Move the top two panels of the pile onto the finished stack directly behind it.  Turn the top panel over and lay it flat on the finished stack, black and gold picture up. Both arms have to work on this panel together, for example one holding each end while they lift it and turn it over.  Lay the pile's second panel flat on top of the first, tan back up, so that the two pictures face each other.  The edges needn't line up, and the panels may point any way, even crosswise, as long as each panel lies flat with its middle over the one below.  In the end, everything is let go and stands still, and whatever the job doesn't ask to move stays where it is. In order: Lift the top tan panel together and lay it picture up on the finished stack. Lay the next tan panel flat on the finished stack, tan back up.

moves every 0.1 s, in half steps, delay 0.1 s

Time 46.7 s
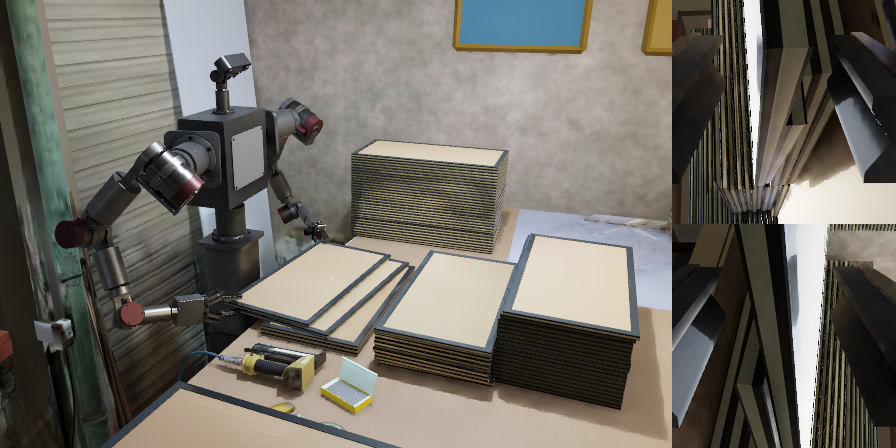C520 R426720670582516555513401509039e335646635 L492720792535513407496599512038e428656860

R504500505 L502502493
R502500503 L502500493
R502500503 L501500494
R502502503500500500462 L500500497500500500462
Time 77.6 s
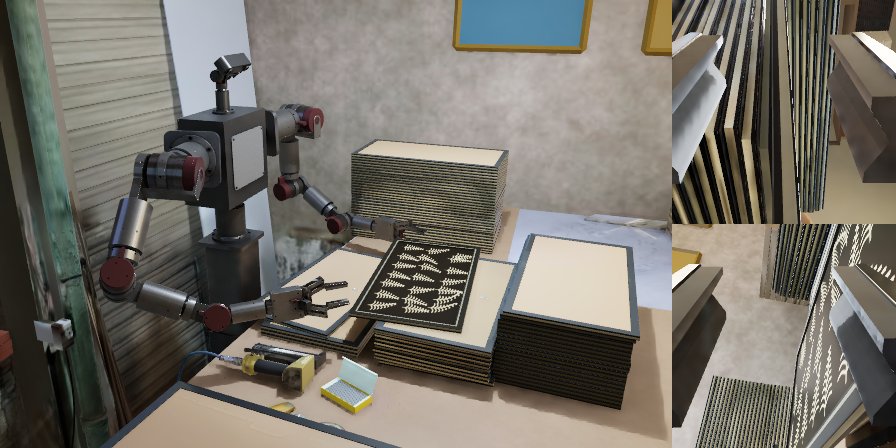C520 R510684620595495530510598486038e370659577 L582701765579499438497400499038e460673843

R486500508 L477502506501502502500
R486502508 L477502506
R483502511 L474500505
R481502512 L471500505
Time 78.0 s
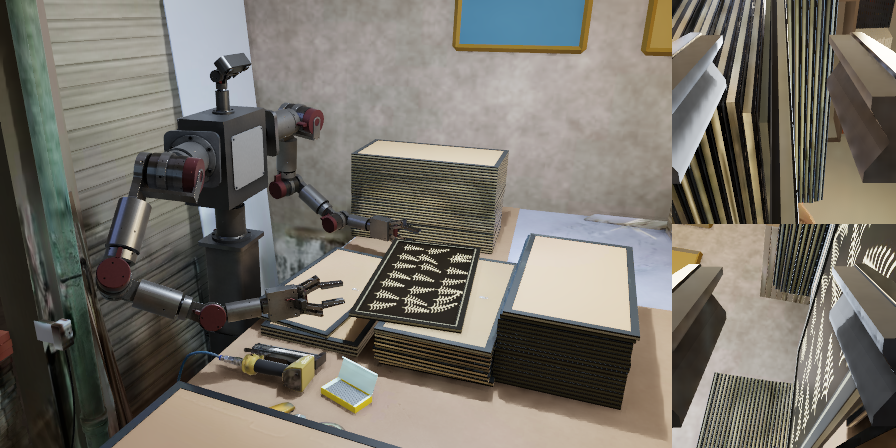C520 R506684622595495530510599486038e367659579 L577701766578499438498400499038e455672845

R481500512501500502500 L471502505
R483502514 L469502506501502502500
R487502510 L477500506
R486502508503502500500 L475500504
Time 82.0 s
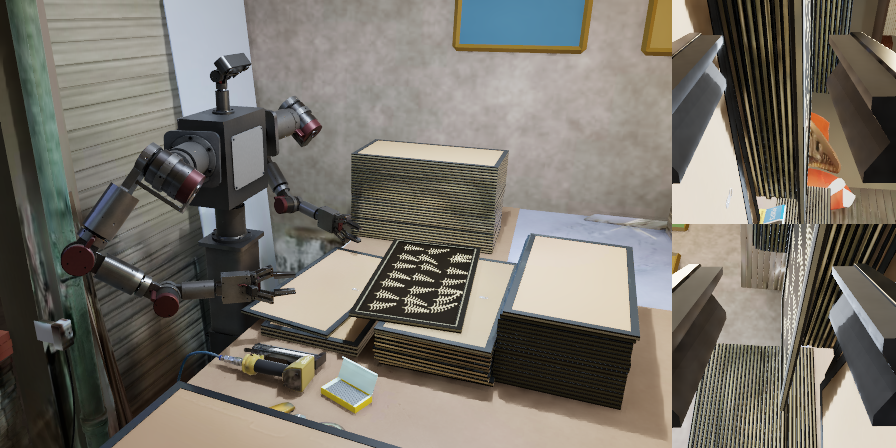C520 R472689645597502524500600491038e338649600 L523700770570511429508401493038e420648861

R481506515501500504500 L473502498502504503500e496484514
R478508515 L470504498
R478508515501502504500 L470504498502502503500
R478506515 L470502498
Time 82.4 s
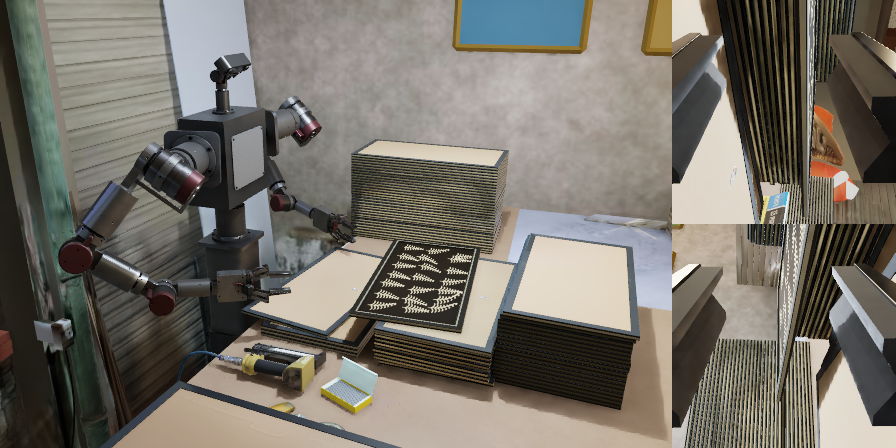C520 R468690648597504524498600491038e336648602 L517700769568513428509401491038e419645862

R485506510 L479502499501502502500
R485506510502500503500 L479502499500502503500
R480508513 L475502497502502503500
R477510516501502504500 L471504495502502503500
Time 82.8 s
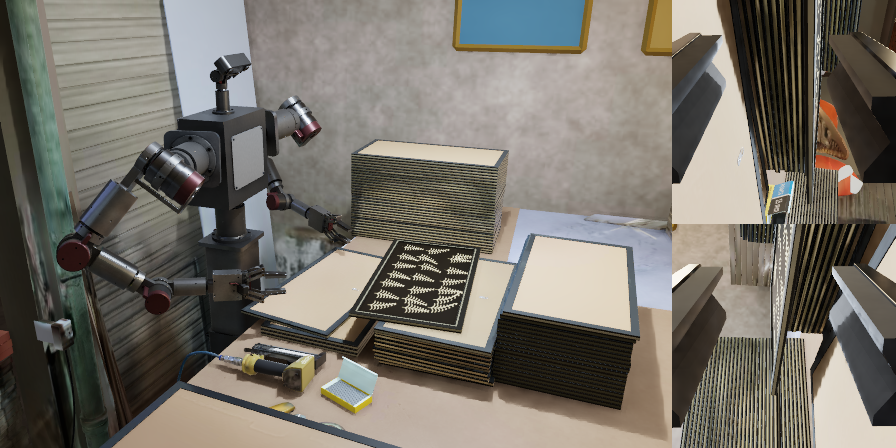C520 R464691650597506523496600492038e334646605 L512701769567514427511401490038e417643862

R478508515 L469504496502502503500e497484510
R478508515501502504500 L469504496502504503500e499484511
R486506511 L479504499
R484506512501500504500 L480504498
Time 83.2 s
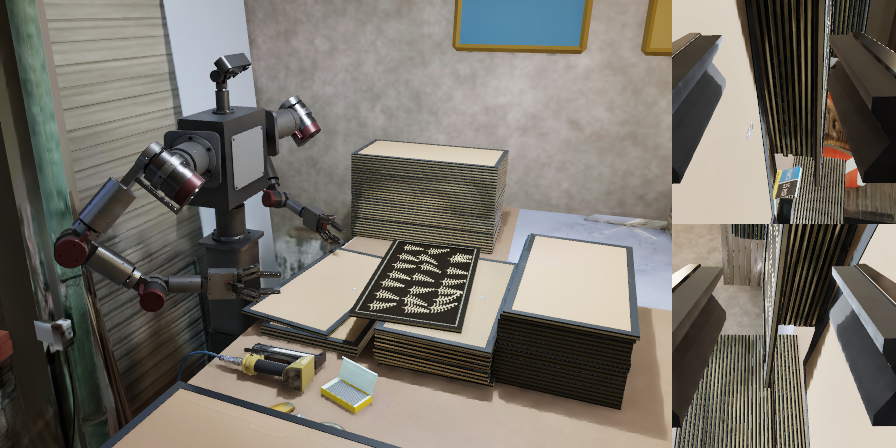C520 R460693653597508522493599492038e332644608 L507701768566517426513401489038e415640863

R480508513 L476502496501502502500
R477510516501500504500 L472504494502502503500
R477512516501502504500 L471506495504502502500
R477512516501502504500 L471506495504502502500
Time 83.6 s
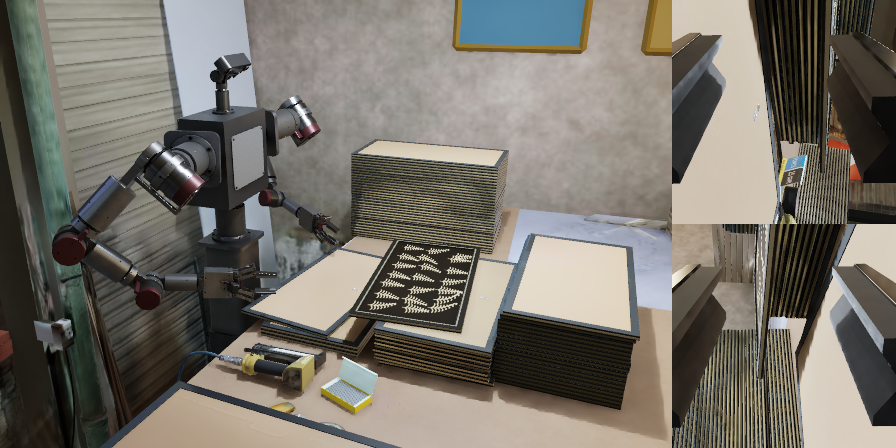C520 R456695655597511522491599492038e330642610 L502702767564519426514402487038e414638863

R486506511 L480502498e502490509
R485506510501500504500 L482504496501502502500e503492510
R480510513501500504500 L479506496501502504500
R477512516499500506500 L475506494502502503500
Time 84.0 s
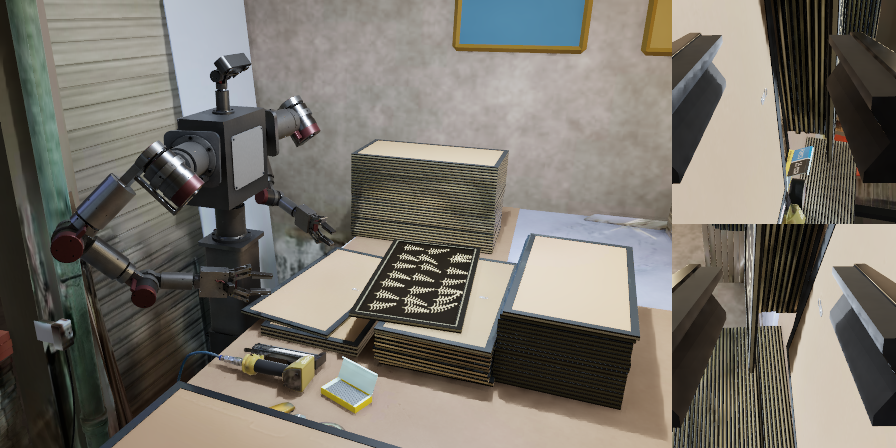C520 R453697658597513522488599493038e328640612 L497702766563520425514402486038e413636864

R477510516499502506500 L472506494502502503500
R477510516502502506500 L472506494502502503500
R483508514 L479504496
R483510511501500504500 L482504496503502500500
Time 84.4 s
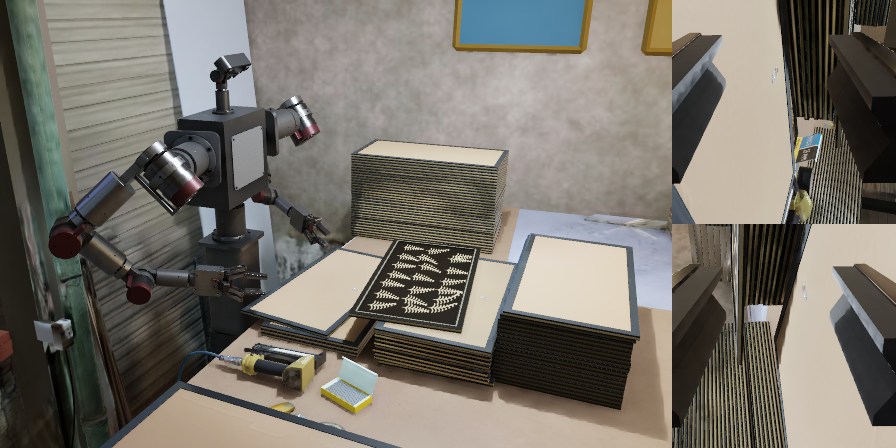C520 R448699661596517521484599493038e327637615 L492703765562523425516403484038e411633863

R480510513 L479506493504502502500e502494506
R477512516501502504500 L477508493e502494506
R478512515499502506500 L474506493501502504500
R478512515501500507500 L475506494502504503500
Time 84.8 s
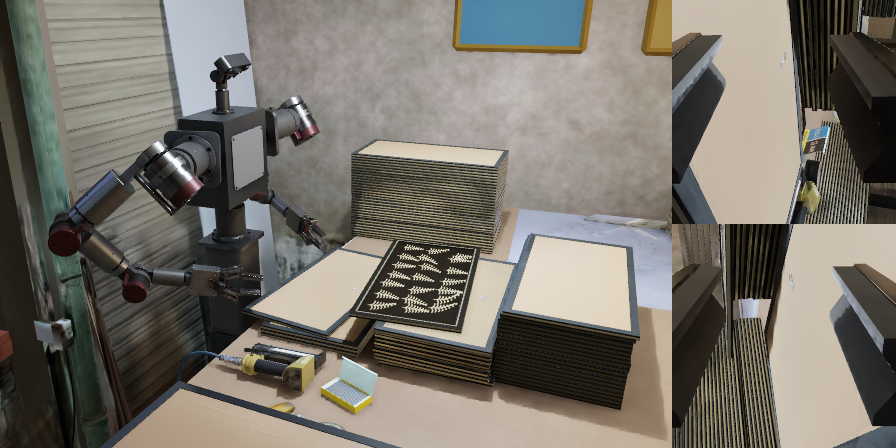C520 R444701663596520520481598493038e326636617 L488704763561525424517403482038e411632863

R481510512 L481506495
R480510513501500504500 L482506494503502500500
R480510516501502504500 L478508492
R478512515499502506500 L477508493504502502500
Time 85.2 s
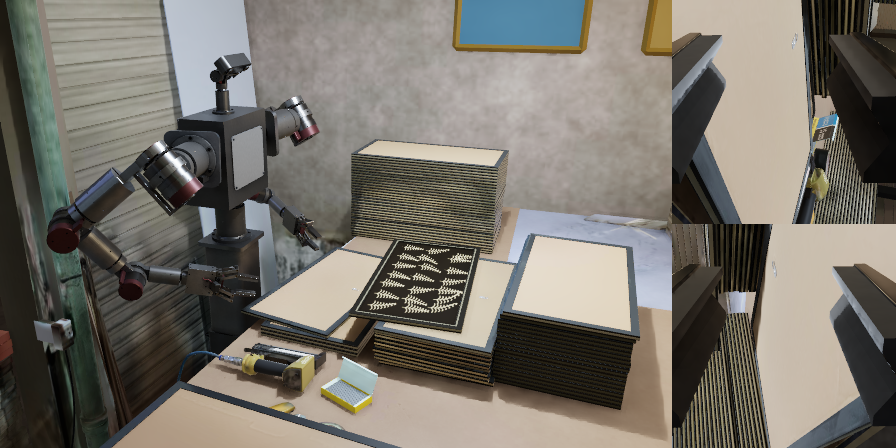C520 R440703666595523520478597493038e324634619 L484706762559527424518404480038e410631863

R478512515499500506500 L479506493
R480512513501500504500 L482506494502502503500
R481510512501500504500 L484506492e504498505
R487508510 L486506496
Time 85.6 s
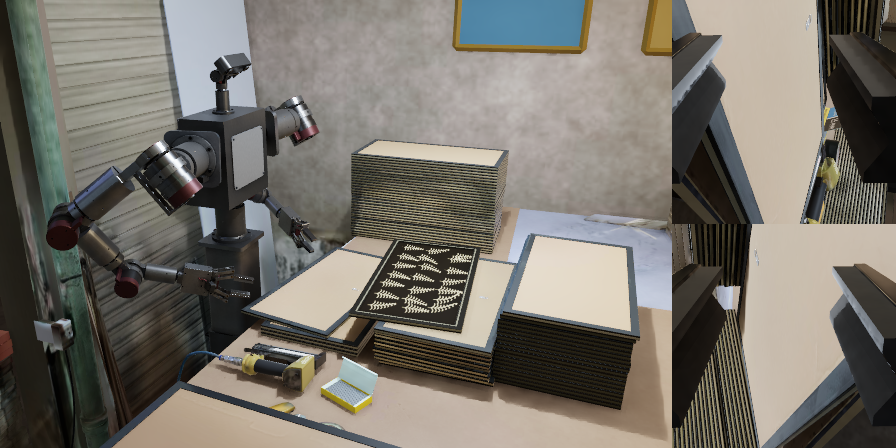C520 R436706669594526520474596493038e324632622 L479707760557529423519404478038e409630862

R489508509501502504500 L489504496501500502500
R489508509 L489504496
R489506509 L489506496503502500500
R491506507500500503500 L489504496
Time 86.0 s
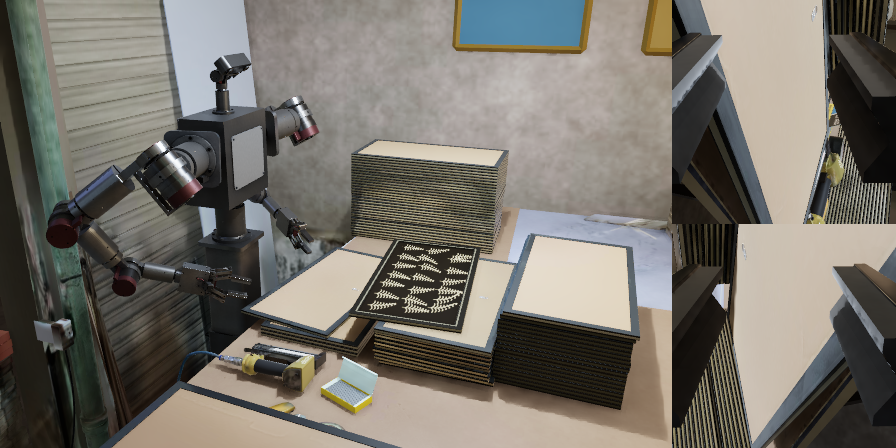C520 R433707670594529519472596494038e323631624 L477708760557530423519405477038e409630862

R491506507 L491504495
R489506506 L492504496501500502500e506502508
R492504506500500503500 L493502498e509502511
R494504505 L493502498
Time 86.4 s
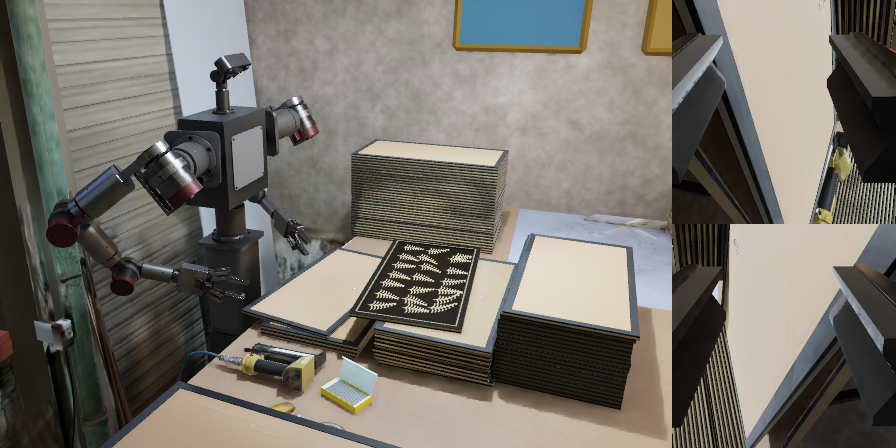C520 R431709672593530519471595493038e323631625 L475709759556532424519405475038e409630862

R492504503 L495504497
R495502504501500502500 L496502498503502500500
R495502504 L496502498
R495502504
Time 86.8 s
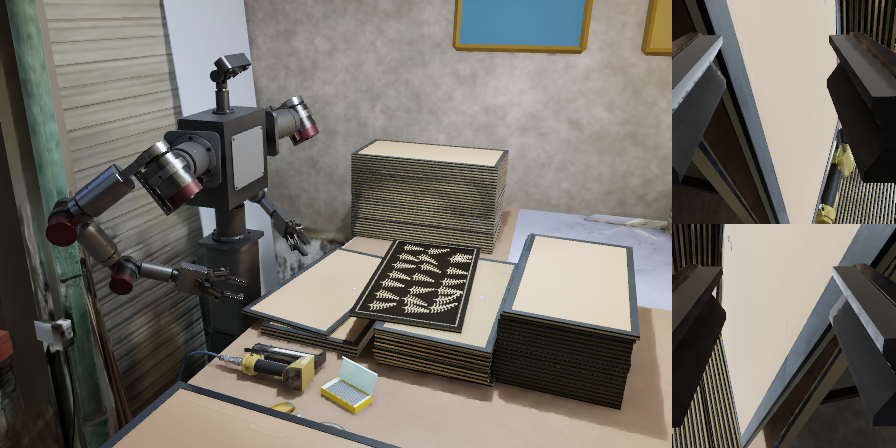C520 R430709672593531519469595493038e323630625 L474710758555532423520405474038e409630863

R495502504 L496502498
R495502504500500503500 L496502498e509504508
R497502502 Le510504510
R497502502 L497502500
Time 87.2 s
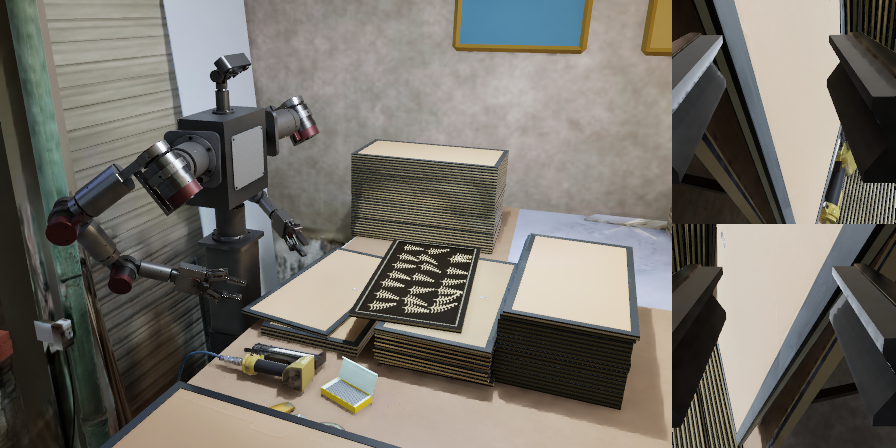C520 R429710673593533519468595493038e323630625 L473710758555533423520406474038e409630863

R497502502 L496500498
R497502502 L496502498
R495502504 L497502500
R497502505 L497502500
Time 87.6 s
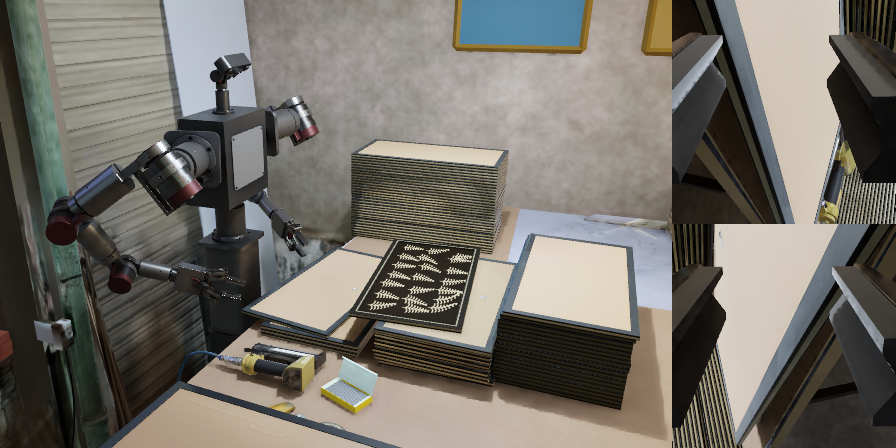C520 R428710673593533519468594493038e323629626 L472710758555533423520406474038e410630863

R498502504501500502500 L498500497501500502500
R497502502 L498500497
R497502502 L499500498e510504510
Le511504511
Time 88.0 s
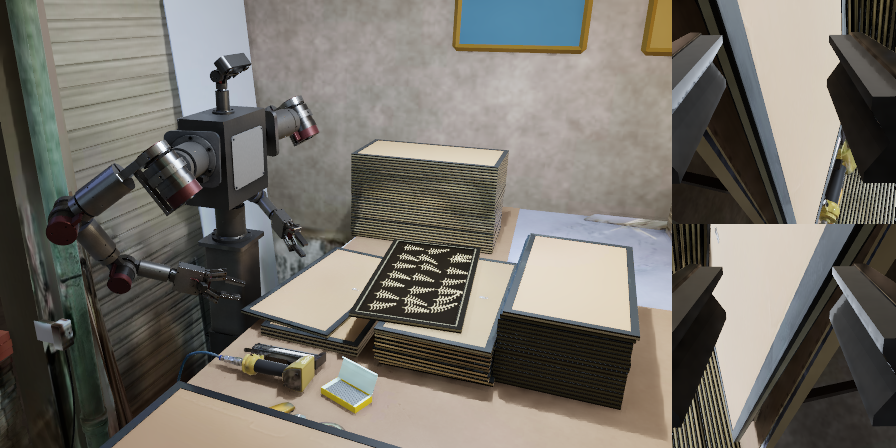C520 R428711674592533519467594493038e323629626 L472710757555533423520406474038e410630863

hold
hold
hold
hold
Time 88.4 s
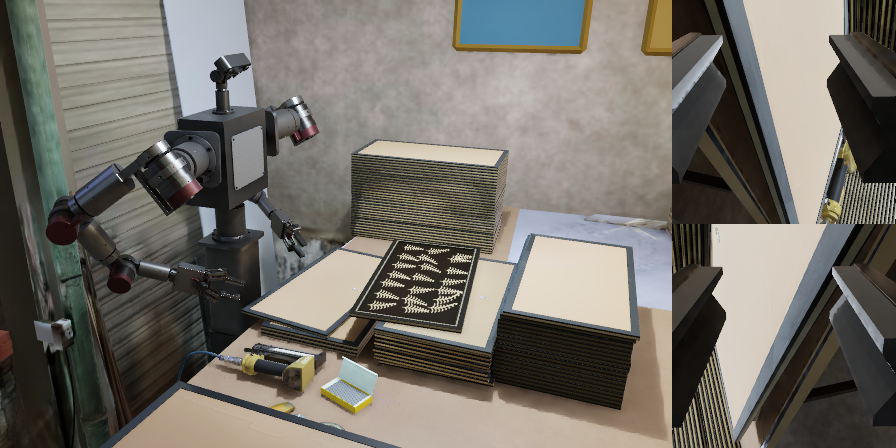C520 R428711674592533519467594493038e323630626 L471711757555534423521406473038e411631864

hold
R503510500501500494500 L503508498
R506522501501500489500 L508514497503500500500
R510518503501500489500 L508512497
R512518503501500489500 L508512494501500502500
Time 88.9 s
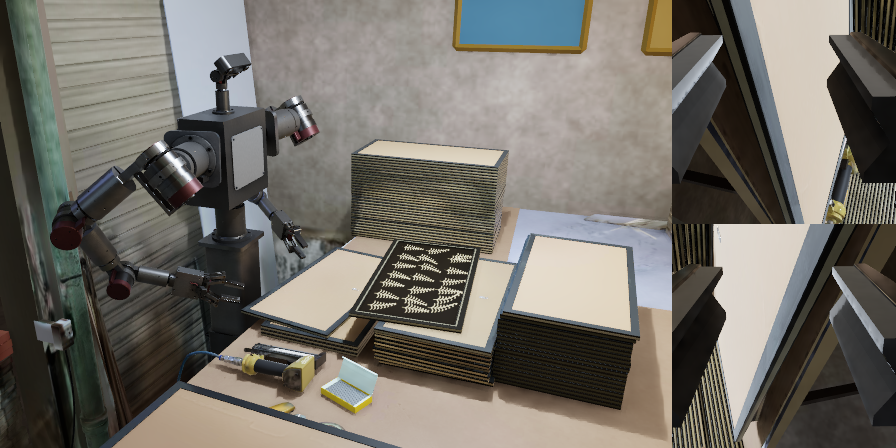C520 R428714674594529520471596494038e325634627 L472712757555534424521406472038e411632864

R514522504503500488500 L509516493
R515518503503500488500 L509514493501500502500
R518518504501500489500 L511514491
R519520505501500489500 L514516489503500500500
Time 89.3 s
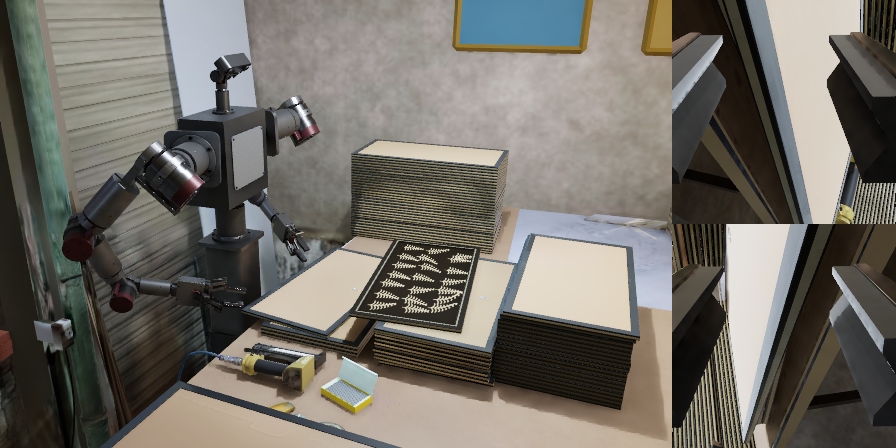C520 R429718675596522520479598496038e330643629 L474715756554536424521407471038e411634862

R521520507503500488500 L514516486
R515512503502500493500 L508510491e511514501
R520504502 L510506490e512514503
R521502504 L512508486
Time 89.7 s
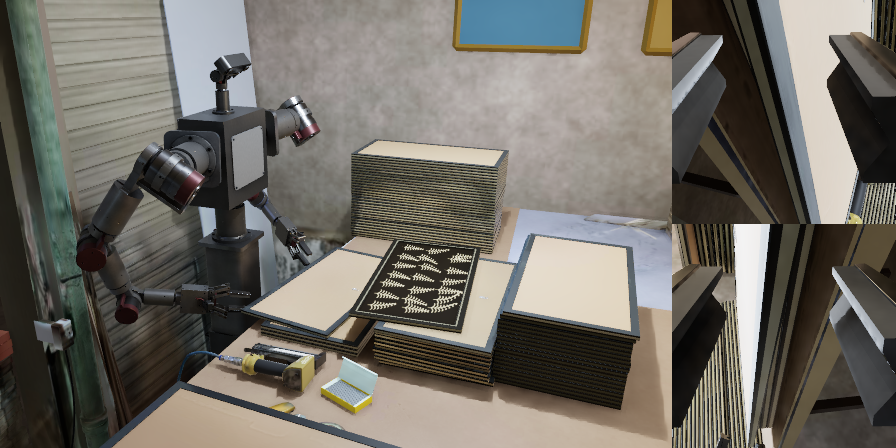C520 R432721676597516520484599497038e336650630 L476718753554537425522407470038e412637860

R519502505 L512506483
R518502504 L510506484
R518502504 L509506485
R515502503 L509506488
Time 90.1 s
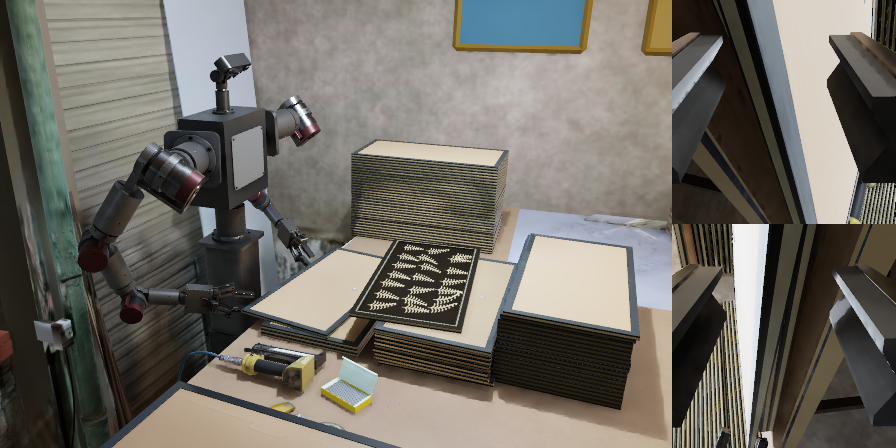C520 R436722677597516521484599497038e337651631 L478719750554536424521407471038e413640859

R515502503 L509504488
R514502502 L508504491
R513500500 L508504491e508510501
R511502501 L507504492
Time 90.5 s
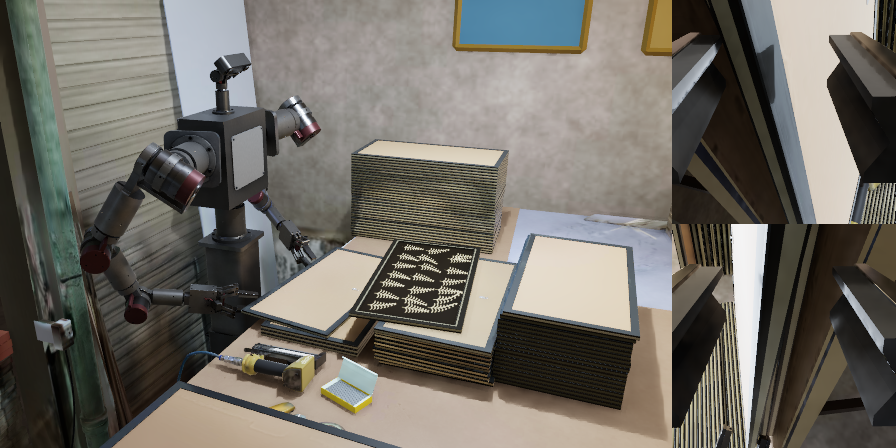C520 R439722677597516521484599497038e338652631 L480720748554537424521407470038e413642857

R507502502 L504502492
R508500501 L503502495
R508500501 L503504495
R508500501 L503504495
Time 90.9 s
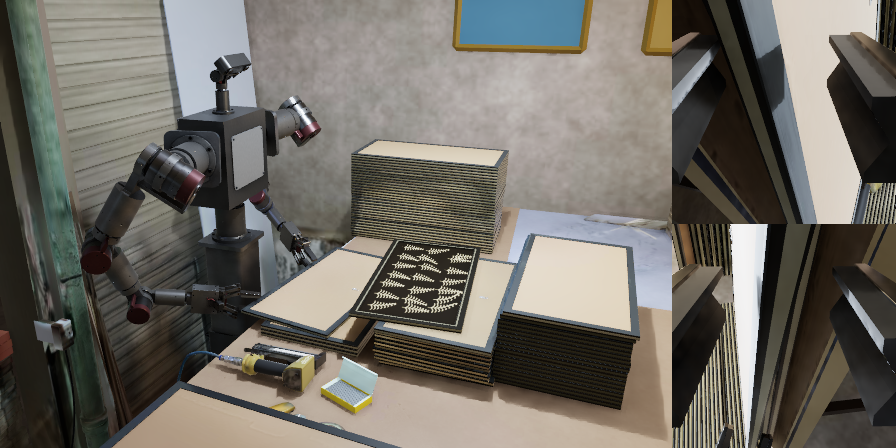C520 R440723678597516521484599497038e338653631 L481721747554536424521407470038e414643857

R507500502 L503502495
R506502501 L503502495
R506502501 L503502495e509506505
R506500501 L503502495e511506507
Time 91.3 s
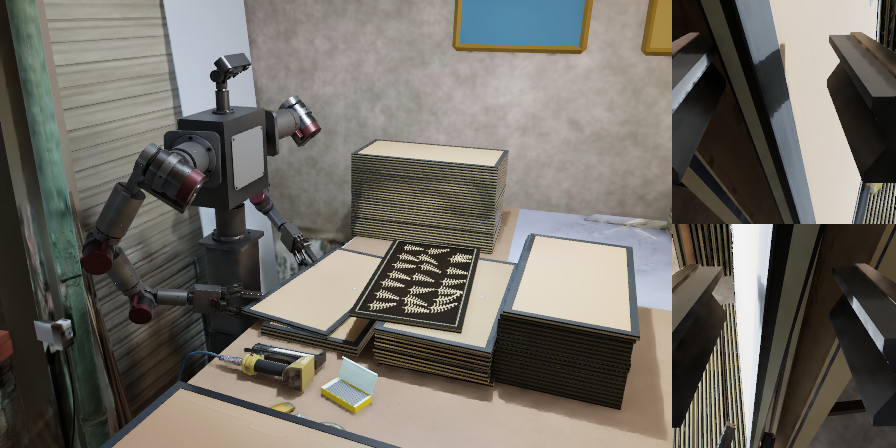C520 R442723678597516521485599497038e339653632 L481722746554537424521407470038e415644856

R506500501 L502502496
R506500501 L502500496
R506500501 L502500496
R506500501 L503502498
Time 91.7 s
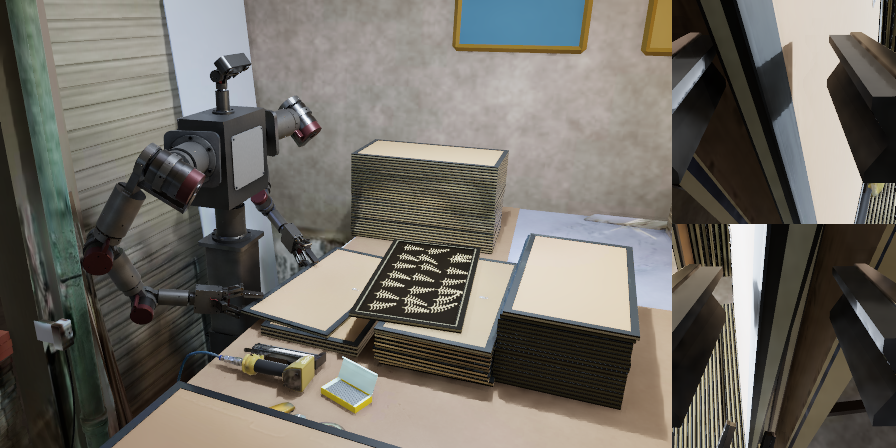C520 R442723678597516521484599497038e339654632 L482722745554537424522407470038e416645856

R506500501 L502502496
R506500501 L503502495
R506502501 L503502495
R506502501 L503502498e511506507
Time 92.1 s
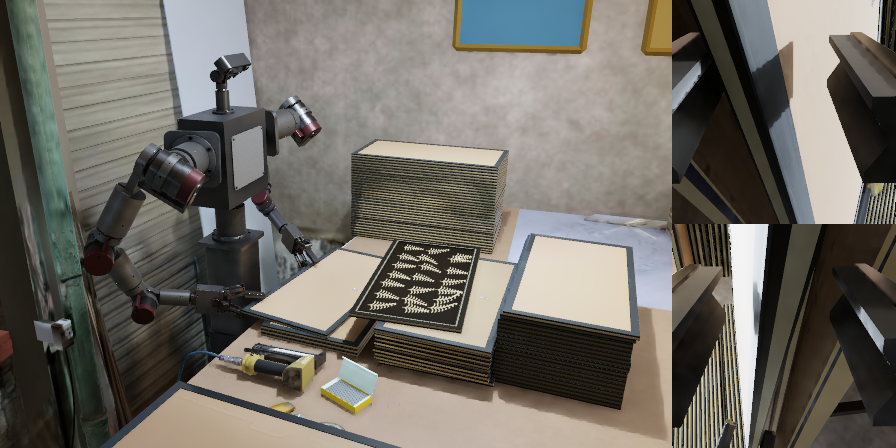C520 R444723678597516521484599497038e340654632 L482722744554536424521407471038e416646856

R503500500500500500462 L502502499501500502463e511504507
R501498502500500500462 L500502500500500503463
R500500500500500500474 L500500500498500501475
R500502500500502500485 L499500498500502500476
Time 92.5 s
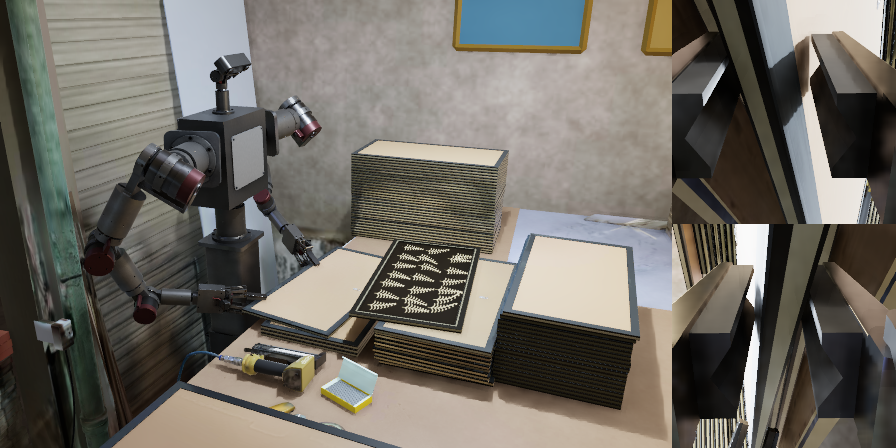C520 R445722679597515521485599498017e340654632 L483722744554537425523407471025e417647856

R500502500500502500485 L499500498500502500476
R500500500500500500484 L500500500500500500476
hold
hold
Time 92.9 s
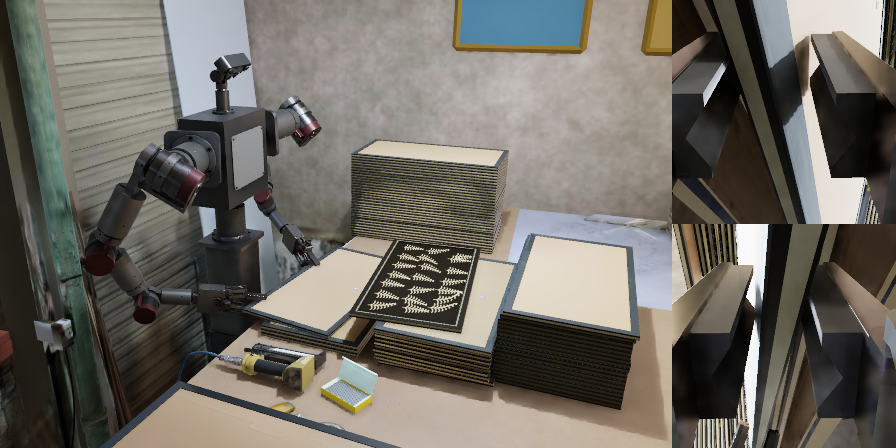C520 R445722679597515520485599498017e340654632 L483722744554537424523407471025e418647857

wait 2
R493492501502498499490 L490492500495500497490
R487484500502498496490 L481484502489498493490
R484480500502498496490 L477480503487498493477
R486484501 L481482502489498493479
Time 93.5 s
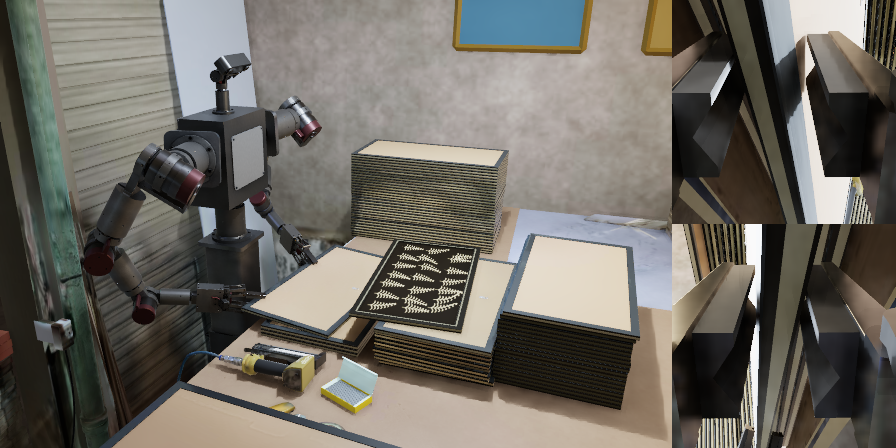C520 R444720678597513520487599499015e339654631 L481720745556531423520405476022e420648858

R484484500502498496490 L483484501489498493481
R484480500503496495490 L481482502487498493482
R484478500502496496490 L480480503485498491483
R486484501 L484484502489498493484
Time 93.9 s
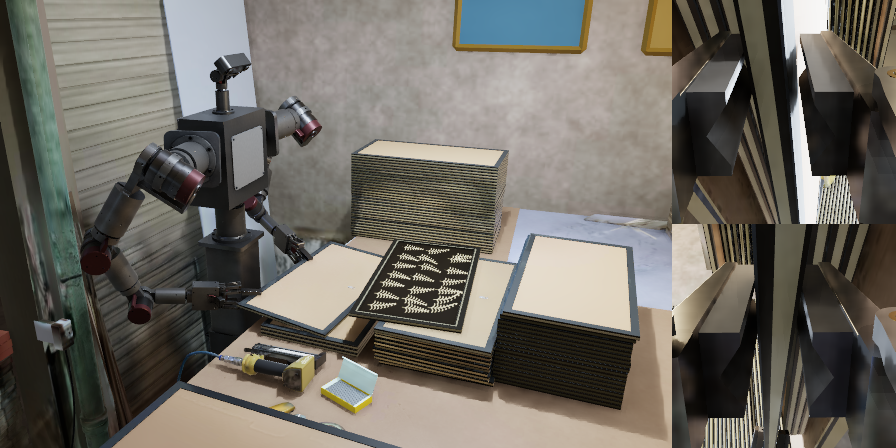C520 R441716678597510522489599501013e338653630 L476716745559522422516402485016e423650858

R486484501502498496490 L486482501488498491486
R484480500502498493490 L483480501487498490487
R486478498502498493490 L481480502486498488488
R492482499 L488484501489498493489
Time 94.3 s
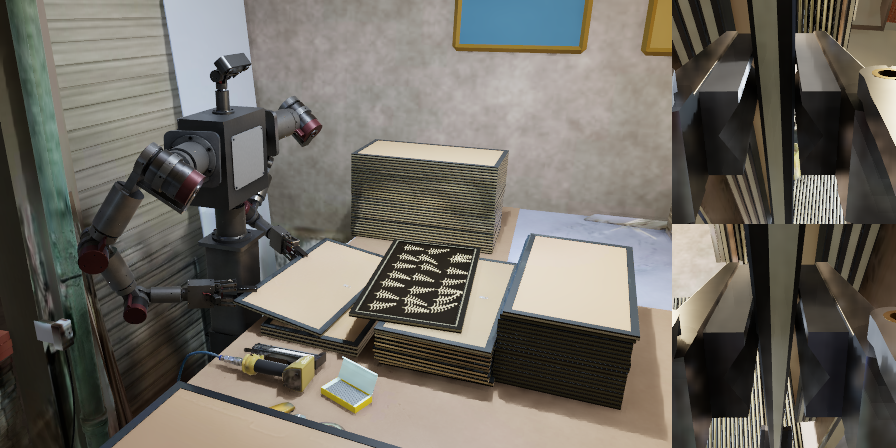C520 R437714678597508524491600503012e336651628 L472713746560511421510401494012e425653856

R490482500 L488482501495496497490
R487480500500496500490 L484480502499496498490
R486478498 L481478502
R486478498 L480478503498496501490
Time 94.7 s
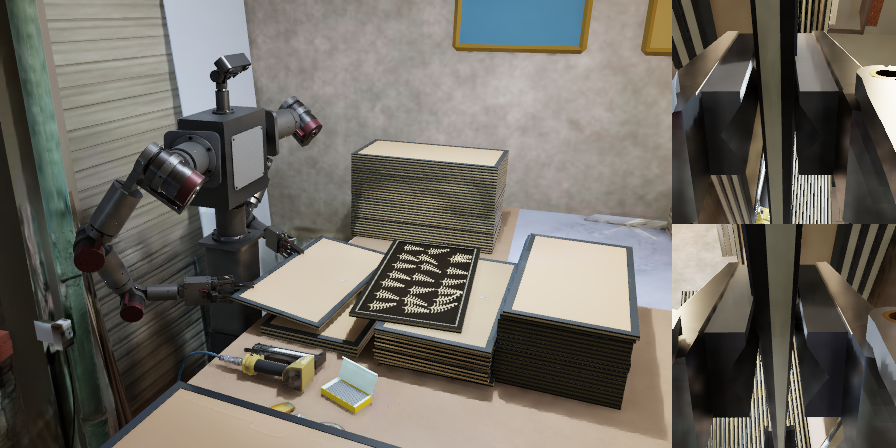C520 R435710678596507526492600503011e334649626 L469710746562507422508400497011e424654854

R487478500500496500490 L481478505
R489482499 L485482504500496500490e495494504
R490482497500496497490 L485480504499496498490e496496501
R492480499 L482478504498496497490
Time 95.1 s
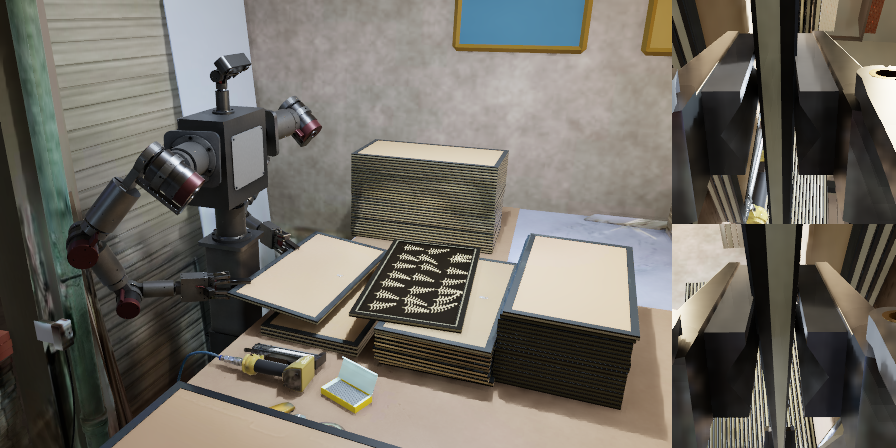C520 R433706678596507528492600503012e331646623 L465706747564507423508400497011e421651854

R494484499500496497490 L487484503
R496486498499496496490 L491484502499496496490
R500484497499496493490 L491480502498496494490
R503482495499496493490 L494478499498494494490
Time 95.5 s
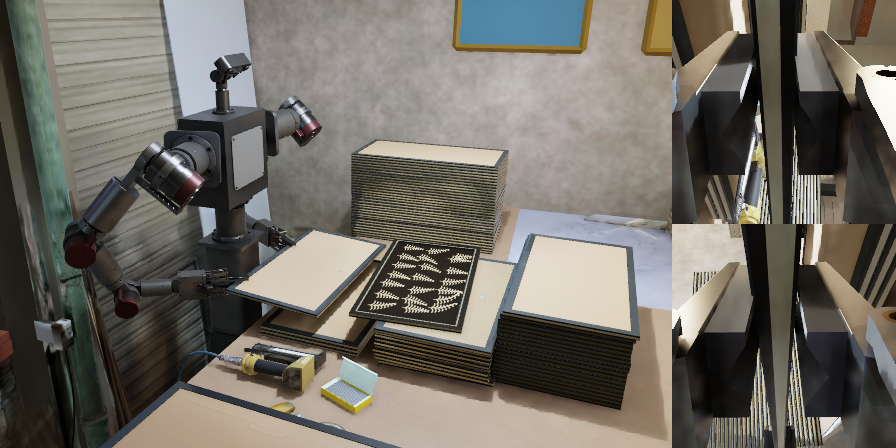C520 R431703678595504530495600502011e331645621 L462703747565505425506400498011e419650853

R508482494499496493490 L499478498498494494490
R513482490498496491490 L505480496498496491490e508510494
R517484489498496491490 L509480495498496491490e513516494
R521486488499496493490 L515482490497496492490
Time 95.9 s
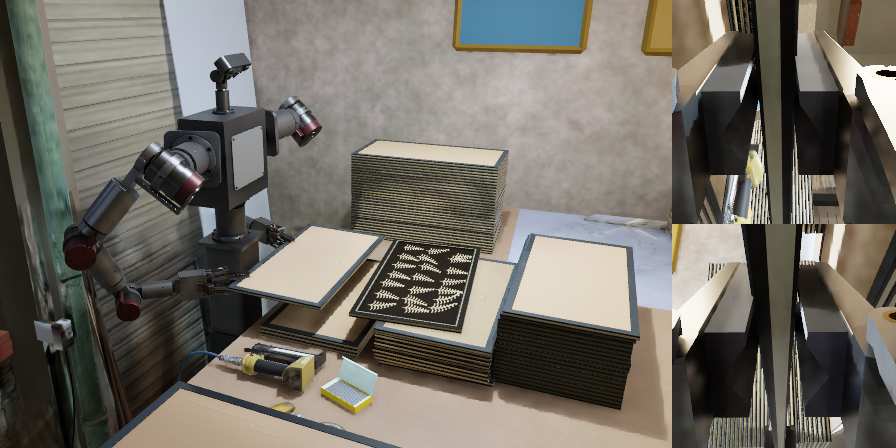C520 R433700676594500533500600501012e331646618 L462699747568501427501400499011e419651851

R523488487498498494490 L519486488498498494490
R519490488 L515488490
R520492490499498496490 L518490491499498496490
R523492487 L521492488
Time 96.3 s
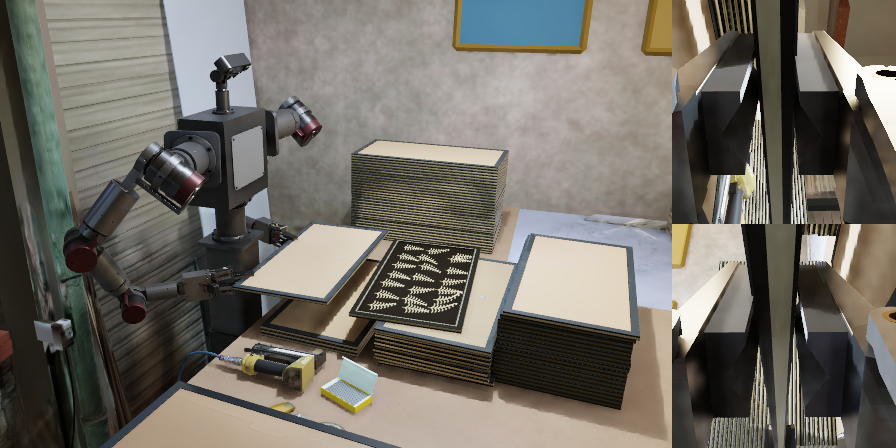C520 R437698674594497534503600500012e333647615 L465697745569498428497400500011e420653850

R524490486 L524490486
R515492490500500497490 L517492492e517512502
R517494489 L517494492498500497490e518514501
R523494487 L523494487
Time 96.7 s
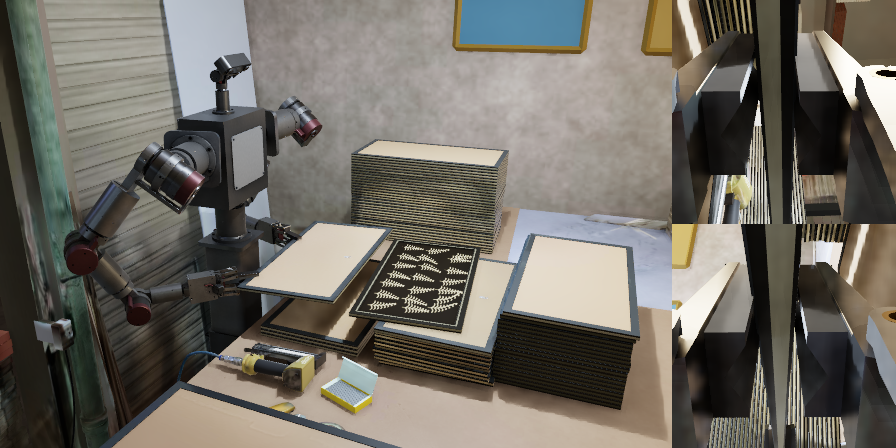C520 R441697672594496535505600500012e334648613 L469696742570497428496400500011e422654850

R524492486500500497490 L526492485
R524492486 L524492486
R526492487 L524492486
R526492485 L526494487
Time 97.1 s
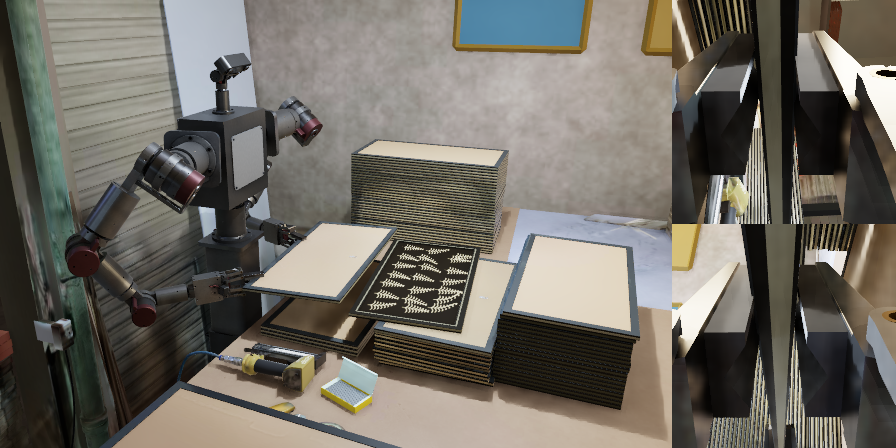C520 R446697669594495535505600500011e335650611 L474695740569496428495400501011e424656850

R526494485499498498490 L527494486e518514496
R524494486 L526494485499498498490e520516497
R520494490 L521494488
R520494490 L521494488
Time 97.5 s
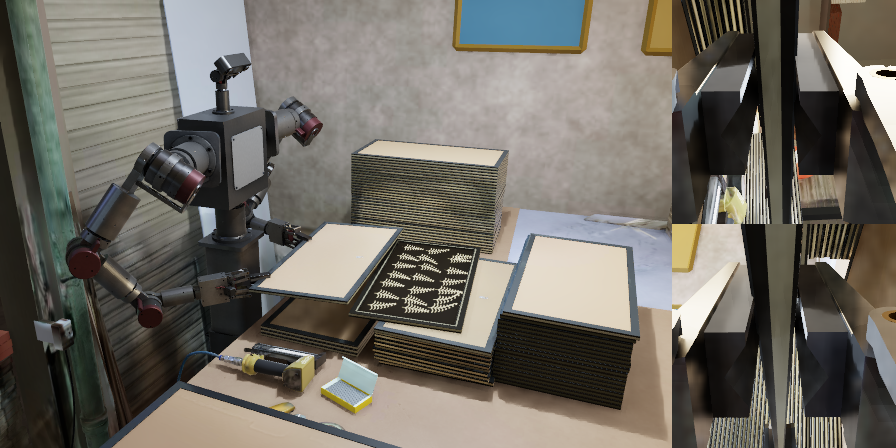C520 R451696666593495535506600499012e337651608 L478694737570495428494400501011e427658849

R524494486 L523496487
R526494485 L527496486
R524494486e506506498 L527494486
R523494487e506506498 L524494486
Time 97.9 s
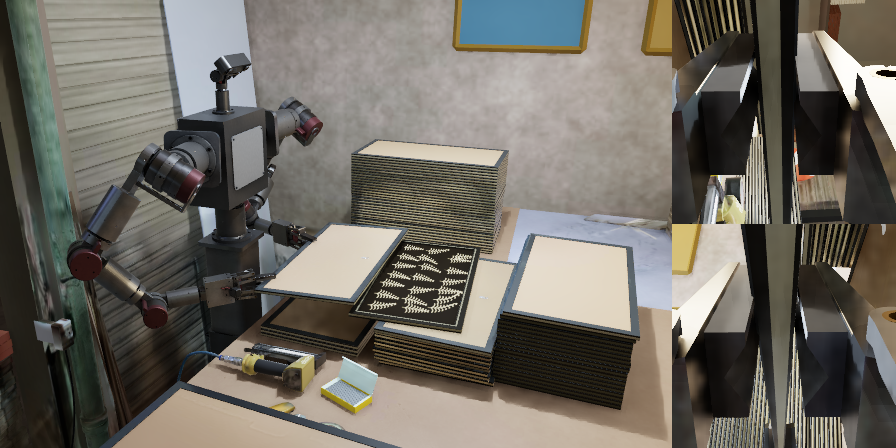C520 R456695663593495536506600499012e338652606 L483694734570495428494400501011e428660848

R524496486 L526496487
R524496486 L527496486
R524494486 L527496486
R524494486 L527496486e520512497
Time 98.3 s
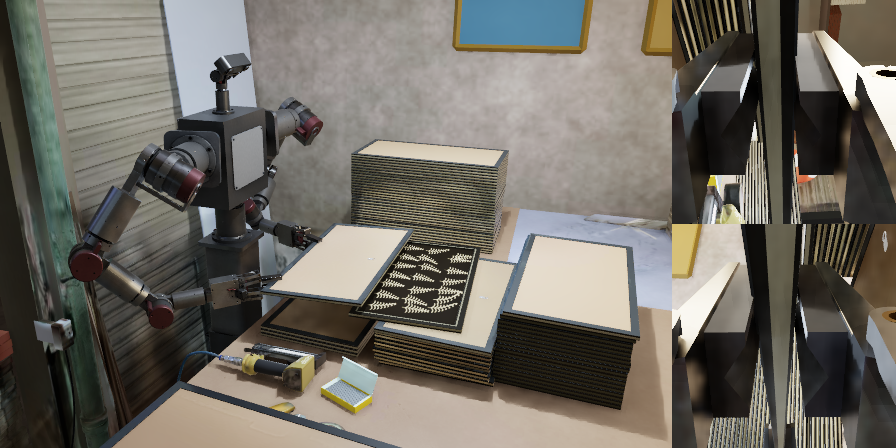C520 R460695660593495536506600499012e340653604 L488693731570495428494400501011e430661847

R527494486 L527496486e523514497
R517496492 L518494491
R517496492 L518496491
R521496488 L521498488
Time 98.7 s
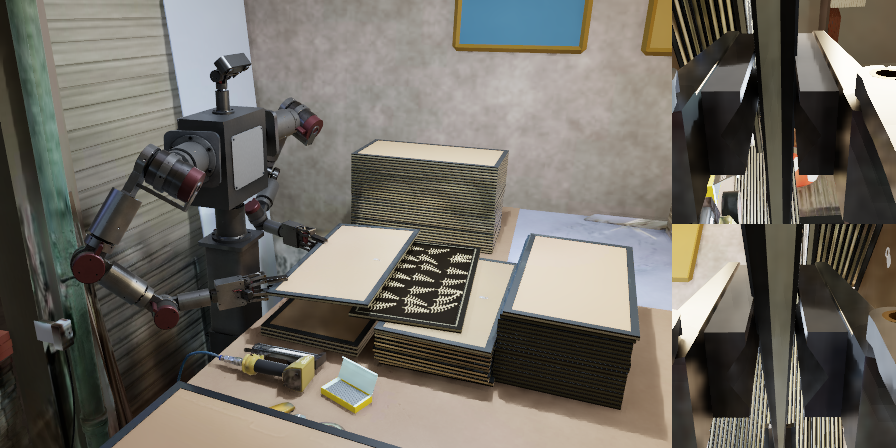C520 R464694658593495535506600499012e342654603 L492693729570495429494400501011e433663846

R526494487 L526496485
R526494487 L527496486
R527496486 L527496486498500501490
R517496492 L517496492
